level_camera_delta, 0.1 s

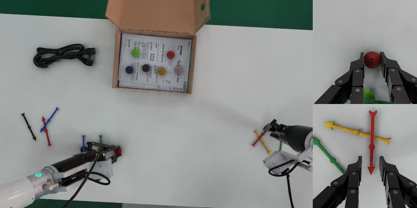R 358 811 -147, -4 100 -5, -76 0 65, 25. L -129 818 -215, 55 83 8, 15 0 -99, 23. Camera 835, 0 100 -7, 100 0 0

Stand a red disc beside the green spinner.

R499510500500500500498 L500500500500500500477
